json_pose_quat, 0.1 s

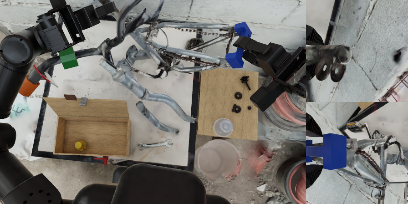R 497 -219 353, 57 49 -66, 26 66 70, 50. L 608 196 330, 70 -44 -56, -2 -80 60, 27. Camera 155 13 1051, 22 2 -98, 9 -100 0
{"right": {"position": [0.497, -0.219, 0.353], "rotation": [0.231, 0.236, 0.881, 0.338], "gripper": 0.050}, "left": {"position": [0.608, 0.196, 0.330], "rotation": [0.294, 0.877, 0.111, 0.363], "gripper": 0.027}}

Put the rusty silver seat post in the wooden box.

{"right": {"position": [0.497, -0.219, 0.354], "gripper": 0.051}, "left": {"position": [0.611, 0.202, 0.337], "rotation": [0.294, 0.876, 0.113, 0.366], "gripper": 0.000}}
